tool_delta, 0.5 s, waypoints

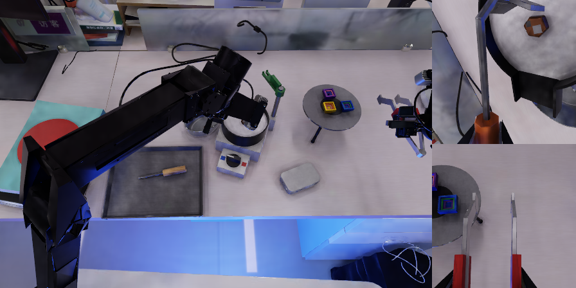R 407 513 368, 0 73 68, 100 -1 1, 44. L 19 551 458, 16 75 64, -38 65 -66, 16. Camera 722, 0 86 51, 100 0 0

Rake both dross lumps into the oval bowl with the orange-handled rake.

R500500500500500500498 L508515521500498498484
